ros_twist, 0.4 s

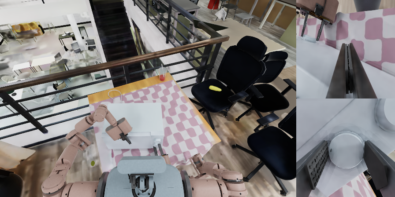R 352 -82 101, 97 22 14, 4 -63 77, 47. L 339 119 232, -29 -42 -86, -41 87 -29, 0. Camera -99 -31 1224, 65 1 -76, -1 -100 -2

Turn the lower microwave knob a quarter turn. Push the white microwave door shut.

right_twist: {linear: {x: 0.000, y: 0.000, z: 0.000}, angular: {x: 0.00, y: 0.00, z: 0.00}}
right_gripper: {position: 0.044}
left_twist: {linear: {x: 0.007, y: -0.008, z: 0.004}, angular: {x: -0.03, y: -0.03, z: 0.03}}
left_gripper: {position: 0.000}
